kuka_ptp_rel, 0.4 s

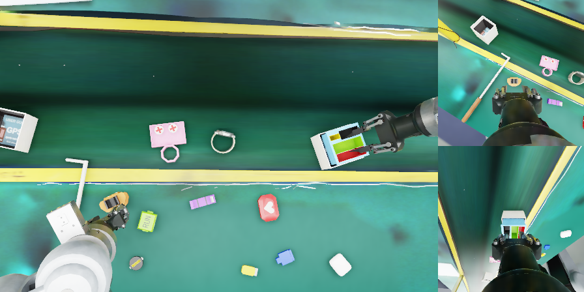R joints 10 46 -67 43 -152 -27 82, 543 -362 95, -14 44 -89, -95 -30 0, 32. L joints 13 -31 47 -122 -141 -4 -85, 379 215 102, 23 12 -96, 45 -89 0, 54. Camera 430 12 868, 13 -6 -99, 0 -100 6

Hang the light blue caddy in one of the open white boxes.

R: PTP_REL {A1 -0.56, A2 2.29, A3 -5.50, A4 -3.69, A5 3.34, A6 -3.04, A7 -3.14}
R: GRIP(0.0)
L: GRIP(55.0)
